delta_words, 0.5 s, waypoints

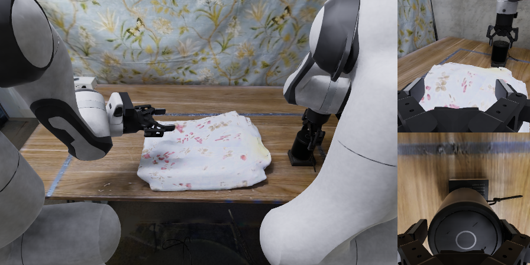R 417 661 669, -1 100 -1, -2 -1 -100, 85. L -99 534 634, 87 27 41, 42 0 -91, 85. Camera 766, 0 68 73, 100 -1 0

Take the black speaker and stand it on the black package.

R left 2 up 87 near 3 tipaway 0 open 1 L open 1
